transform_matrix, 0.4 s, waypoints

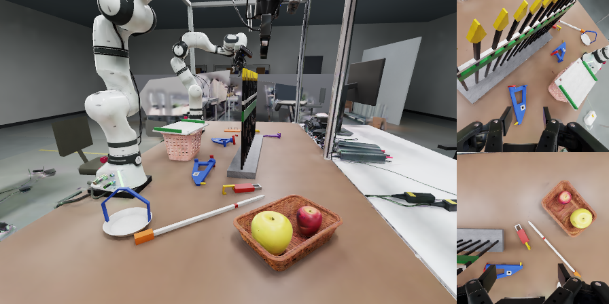R 560 -540 526, -3 0 -100, -1 -100 0, 88. L 373 380 509, -6 -59 -80, -66 -58 48, 49. Camera 556 -1301 454, -14 94 -32, 99 14 0
right matrix: 1.000 -0.007 -0.030 0.560 -0.007 -1.000 -0.001 -0.540 -0.030 0.001 -1.000 0.526; gripper: 0.088
left matrix: 0.745 -0.664 -0.062 0.373 -0.563 -0.576 -0.592 0.380 0.358 0.476 -0.803 0.509; gripper: 0.049

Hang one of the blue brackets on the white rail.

left matrix: 0.750 -0.637 0.180 0.359 -0.490 -0.718 -0.494 0.280 0.444 0.282 -0.850 0.378; gripper: 0.050
